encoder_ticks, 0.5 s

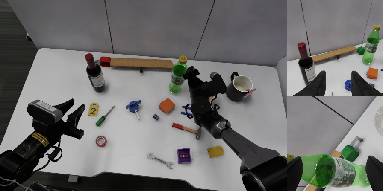R joints 31 105 -63 81 -27 -12, 471 -149 206, 89 0 -47, -38 -58 -72, 77. L joints -22 37 -36 2 21 -2, 243 217 343, 88 -33 -33, -35 -94 0, 32. Camera -4 -7 938, 46 5 -89, 12 -99 0
2396,3240,1333,2967,1741,1910,77,1793,2471,1644,2071,2289,2025,32

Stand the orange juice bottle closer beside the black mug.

2514,3297,1434,3085,1475,1572,77,1793,2471,1644,2071,2289,2025,32
